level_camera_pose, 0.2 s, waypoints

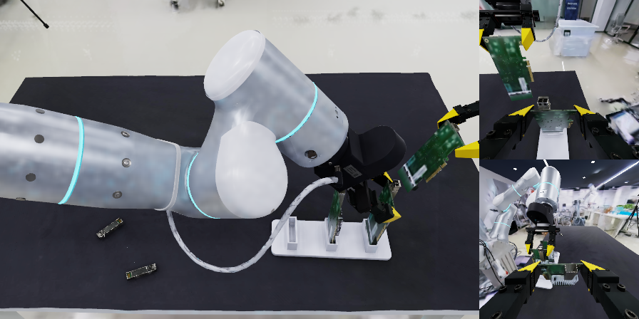R 353 487 483, -92 39 -9, -9 1 100, 63. L 231 546 398, 69 72 -3, -7 2 -100, 63. Camera 696, -2 74 67, 100 3 0
R588622371408539491491501600063 L558636349569572497493502400063

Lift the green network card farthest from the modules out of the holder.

R588622371408539491491501600046 L556638350572569495493500400047
